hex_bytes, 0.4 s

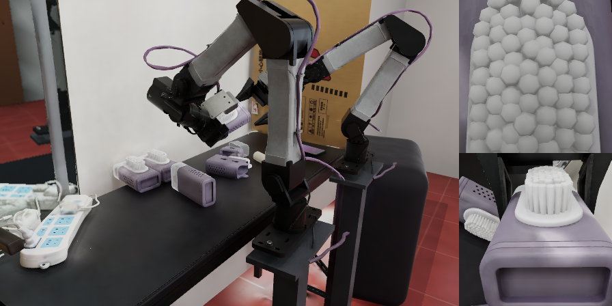R 52 245 1038, -79 37 -49, -61 -54 58, 90. L -36 275 991, 40 41 82, 59 56 -58, 72. Camera 447, 0 34 94, 100 0 0

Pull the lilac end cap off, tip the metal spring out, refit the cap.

84682382380A8267F60018008008008008008006BF
